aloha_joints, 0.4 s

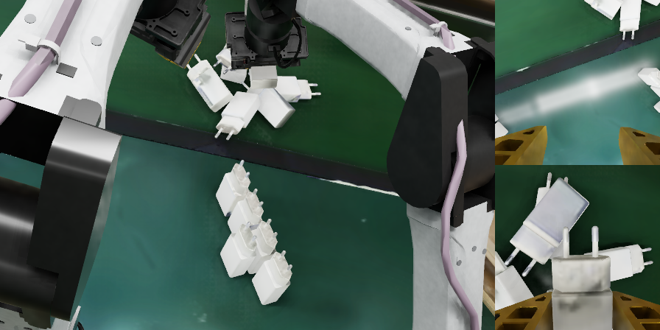R joints 32 130 113 -55 22 16, 469 7 87, 44 -17 -88, 15 -95 26, 34. L joints -6 82 89 -77 4 12, 296 164 243, 32 -9 -94, -33 -94 -2, 47. Camera -173 159 704, 58 -18 -79, 6 -96 27
[-0.113, 1.435, 1.549, -1.352, 0.066, 0.214, 0.50, 0.559, 2.273, 1.973, -0.962, 0.392, 0.281, 0.36]

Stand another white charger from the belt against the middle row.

[-0.107, 1.456, 1.635, -1.429, 0.082, 0.213, 0.52, 0.632, 1.864, 1.385, -0.438, 0.568, 0.108, 0.00]
